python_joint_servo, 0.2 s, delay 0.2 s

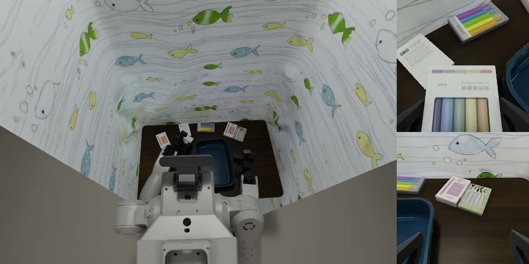R joints 34 -8 -15 126 -12 -25 8, 423 -341 157, 93 0 -36, 1 -100 1, 89. L joints -2 14 -22 -109 2 51 15, 539 34 105, 63 -43 -65, -57 -82 -1, 74. Camera -90 -28 1421, 47 -2 -88, -3 -100 1
right.servo_j([0.591, -0.148, -0.260, 2.202, -0.204, -0.434, 0.142])
right.gripper.move(0.089)
left.servo_j([-0.035, 0.247, -0.377, -1.902, 0.034, 0.890, 0.263])
left.gripper.move(0.074)

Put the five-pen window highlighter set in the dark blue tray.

left.servo_j([-0.044, 0.272, -0.462, -1.945, 0.023, 0.880, 0.296])
left.gripper.move(0.059)
